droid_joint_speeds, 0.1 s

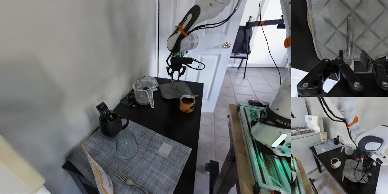R joints -29 30 -8 -114 8 144 25, 486 -362 70, 0 2 -100, 92 39 0, 37. Camera 315 571 530, 34 -76 -55, -92 -38 -4

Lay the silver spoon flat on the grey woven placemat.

[-0.01, 0.14, 0.02, 0.02, 0.04, 0.12, -0.03, 0.54]
